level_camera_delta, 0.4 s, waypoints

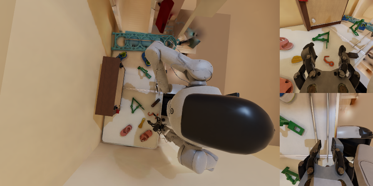R 218 1115 176, 5 91 41, 99 0 -11, 33. L 105 1067 -192, -74 16 65, 64 -12 76, 76. Camera 1189, 0 100 4, 100 0 0

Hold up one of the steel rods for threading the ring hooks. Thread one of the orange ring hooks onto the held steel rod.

R500500500 L501524518451515496501
